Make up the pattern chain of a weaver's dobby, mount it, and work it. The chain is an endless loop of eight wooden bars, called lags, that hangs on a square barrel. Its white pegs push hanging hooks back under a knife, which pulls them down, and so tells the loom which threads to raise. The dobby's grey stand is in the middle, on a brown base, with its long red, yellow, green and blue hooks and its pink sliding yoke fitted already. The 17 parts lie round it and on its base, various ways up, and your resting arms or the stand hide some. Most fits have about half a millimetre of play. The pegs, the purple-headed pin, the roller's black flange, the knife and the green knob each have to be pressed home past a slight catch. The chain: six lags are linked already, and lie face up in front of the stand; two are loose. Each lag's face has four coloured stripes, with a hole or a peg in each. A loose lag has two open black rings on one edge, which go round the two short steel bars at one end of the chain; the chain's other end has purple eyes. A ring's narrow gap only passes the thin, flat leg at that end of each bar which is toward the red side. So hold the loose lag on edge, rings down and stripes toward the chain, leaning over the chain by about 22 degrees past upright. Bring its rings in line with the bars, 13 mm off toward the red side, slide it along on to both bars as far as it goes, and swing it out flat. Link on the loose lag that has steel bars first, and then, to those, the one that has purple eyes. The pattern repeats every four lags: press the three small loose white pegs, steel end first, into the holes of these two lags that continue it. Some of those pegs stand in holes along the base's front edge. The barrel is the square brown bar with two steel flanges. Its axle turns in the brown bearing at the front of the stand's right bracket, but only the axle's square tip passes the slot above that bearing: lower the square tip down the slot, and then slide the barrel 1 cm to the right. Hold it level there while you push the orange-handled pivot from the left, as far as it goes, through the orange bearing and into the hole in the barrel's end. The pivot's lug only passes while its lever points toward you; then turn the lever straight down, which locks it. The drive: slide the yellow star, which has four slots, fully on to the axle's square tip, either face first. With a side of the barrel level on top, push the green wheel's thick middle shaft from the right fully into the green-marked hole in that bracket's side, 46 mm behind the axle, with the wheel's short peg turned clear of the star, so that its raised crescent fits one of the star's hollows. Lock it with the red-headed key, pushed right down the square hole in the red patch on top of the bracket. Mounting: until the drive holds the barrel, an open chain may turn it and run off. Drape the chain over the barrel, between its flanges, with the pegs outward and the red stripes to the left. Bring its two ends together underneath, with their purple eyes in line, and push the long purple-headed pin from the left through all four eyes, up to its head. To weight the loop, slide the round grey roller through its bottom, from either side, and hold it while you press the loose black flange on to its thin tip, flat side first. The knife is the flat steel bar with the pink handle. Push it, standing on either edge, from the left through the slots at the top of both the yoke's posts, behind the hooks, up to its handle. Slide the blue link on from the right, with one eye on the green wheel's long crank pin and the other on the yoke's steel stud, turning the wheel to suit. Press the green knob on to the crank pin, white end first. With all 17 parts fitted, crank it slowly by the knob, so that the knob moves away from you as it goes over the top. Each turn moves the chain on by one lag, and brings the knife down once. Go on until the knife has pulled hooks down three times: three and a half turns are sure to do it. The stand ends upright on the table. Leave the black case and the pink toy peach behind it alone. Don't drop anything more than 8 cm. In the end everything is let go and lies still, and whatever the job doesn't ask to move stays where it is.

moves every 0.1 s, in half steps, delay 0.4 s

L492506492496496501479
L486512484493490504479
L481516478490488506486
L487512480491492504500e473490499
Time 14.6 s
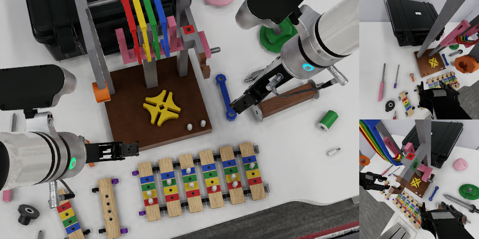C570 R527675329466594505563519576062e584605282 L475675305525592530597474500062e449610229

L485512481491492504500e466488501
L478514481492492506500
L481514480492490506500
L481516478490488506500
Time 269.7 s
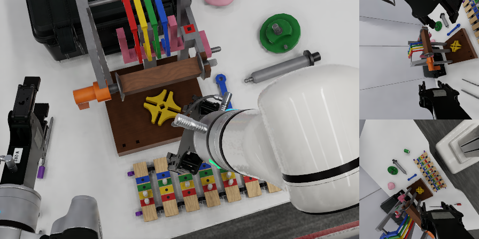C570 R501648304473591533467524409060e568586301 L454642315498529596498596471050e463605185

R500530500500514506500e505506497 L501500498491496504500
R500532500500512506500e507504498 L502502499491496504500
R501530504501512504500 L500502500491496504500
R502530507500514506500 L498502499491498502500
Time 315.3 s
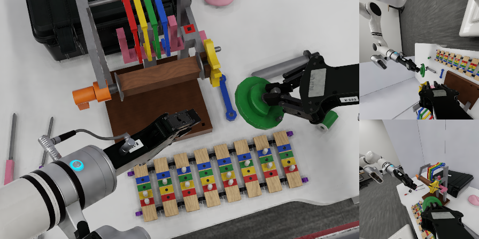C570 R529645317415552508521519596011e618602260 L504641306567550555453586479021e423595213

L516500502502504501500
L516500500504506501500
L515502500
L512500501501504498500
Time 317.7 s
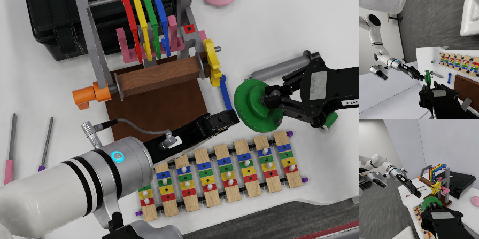C570 R529643315414550507520521596011e618602259 L516642306573548549450586490021e427599221

L512508510
L512504510501502498500
L510504509
L509506507499500496500
L507504506
L505504505
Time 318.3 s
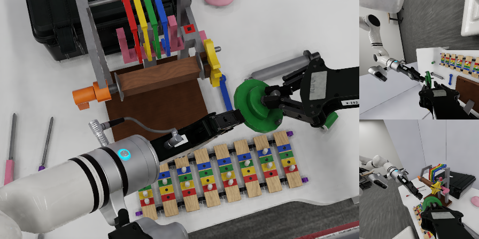C570 R529643315414550507520521596011e618602259 L518643307574548548450586491021e428599222

L505502505
L505504505
L505504505
L505502505
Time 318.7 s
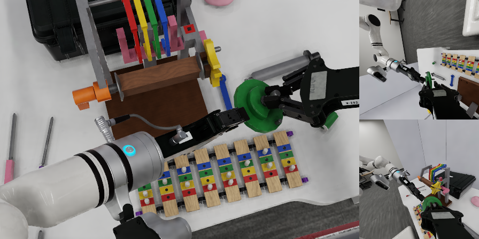C570 R529643315414550507520521596011e618602259 L519644308575546548452587491021e430600224

L505502505
L503502505
L503504503
L505504504
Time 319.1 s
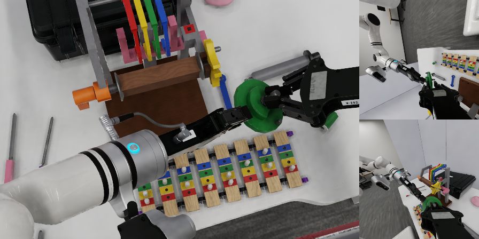C570 R529643315414550507520521596011e618602259 L520645309575546547452587491021e430601224

L505502504
L505502505
L503502505
L503504505
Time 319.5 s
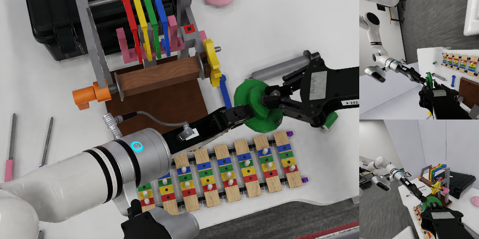C570 R529643315414550507520521596011e618602259 L521645309575546547452587491021e431601225

L503502505
hold
hold
hold
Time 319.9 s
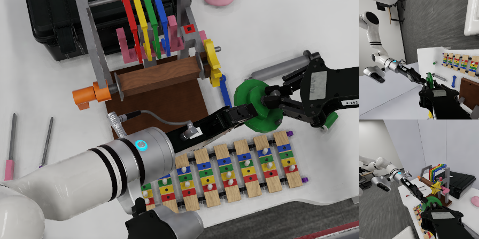C570 R529643315414550507520521596011e618602259 L522646310575546547452587491021e432602226

hold
L500502500501500498479
L500502500501500498479
L500500500500500500489
L500498500500500500494
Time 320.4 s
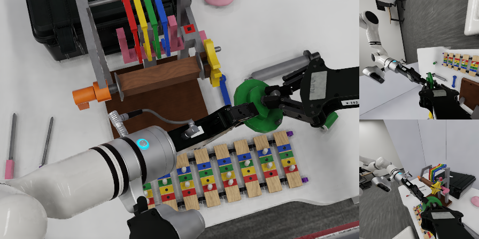C570 R529643315414550507520521596011e618602259 L523646310575546548452587491021e432602226

L500500500500500500494
L500500500500500500494
hold
hold
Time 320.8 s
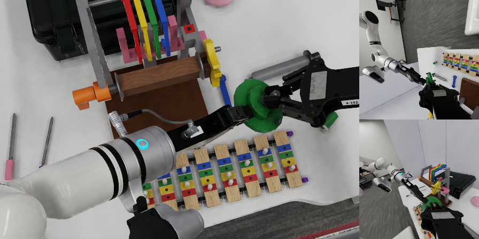C570 R529643315414550507520521596011e618602259 L523646311575546548453588491008e432602226

hold
hold
R500502500500498500514
R500502500500498500510
R500500500500500500508
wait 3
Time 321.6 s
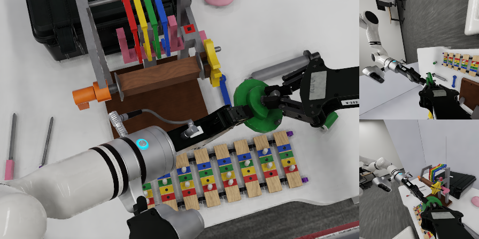C570 R529644315414550507519521596016e618602260 L522646311575546548452587491008e432602226

hold
hold
hold
hold
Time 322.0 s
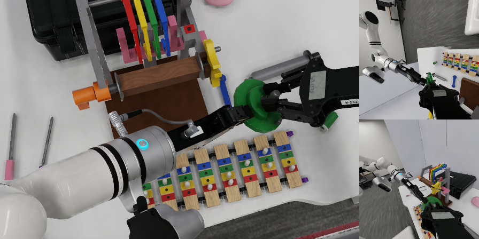C570 R529643315413550507519521596020e618602260 L522646311575546548452587491008e432602226

R509496498
R515492498
R517490499
R515490498
R515492498
R515494498
R509496498
R507496498
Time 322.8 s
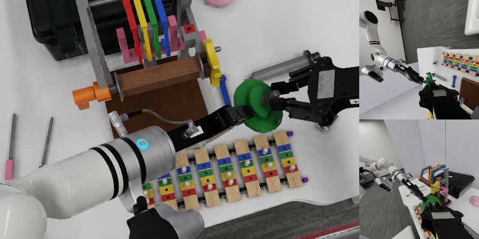C570 R531642315414550507520521596020e619601259 L522646311575546548452587491008e432602226

R509494498
R511494499
R509494498
R507496498
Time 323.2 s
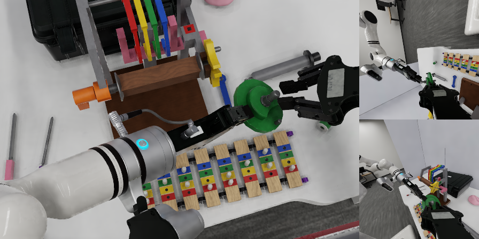C570 R533641315414550507520521596020e621600259 L522646311575546548452587491008e432602226

R507496498
R506496500
R506496500
R504496499
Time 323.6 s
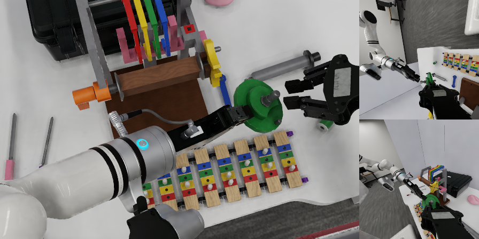C570 R535640315414550507520521596020e622599258 L522646311575546548452587491008e432602226

R505496497
R507496498
R506496500
R506496500
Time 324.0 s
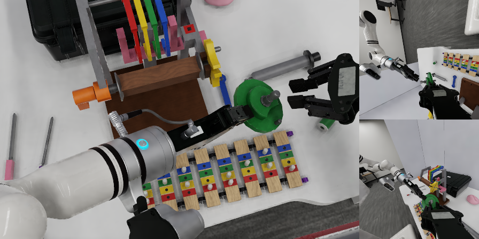C570 R536639315414550507520521596020e622599258 L522646311575546548452587491008e432602226

R506498500
R507498498
R507496498
R504498499
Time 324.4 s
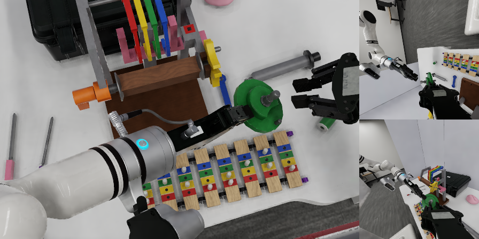C570 R537639315414550507520521596020e623598258 L522646311575546548452587491008e432602226

hold
hold
hold
hold
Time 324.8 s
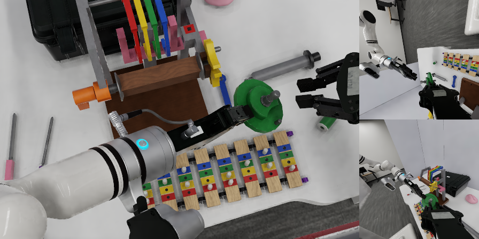C570 R538638314414550507520521596020e623598258 L522646311575546548452587491008e432602226

L497504495507510506494
L496508491511520513493
L491514489512524518493
L491512489515526519493
L489514489517526519494
L489514489517528519494
L488514490515528519493
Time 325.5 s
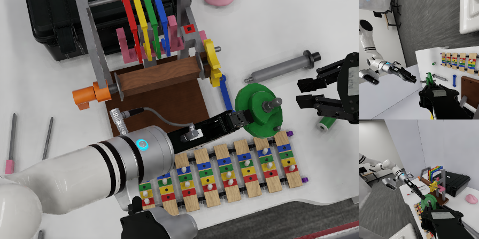C570 R539638314414550507519521596020e623598258 L523647309577548543447585501008e431600228

L488514490516528517494
L489514489517530515494
L489514489515530515494
L490512491515530515494
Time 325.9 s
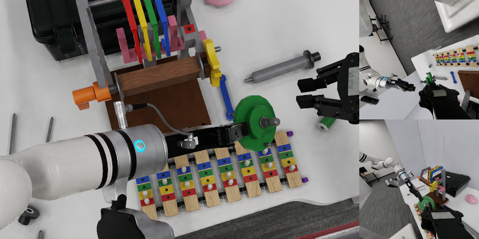C570 R539638314414550507519521596020e623598258 L521650306577554534438575524008e429597233

L491512489517530515493
L491512489517530513493
L489514489516532511494
R494508492499492498500 L490512491512526510494
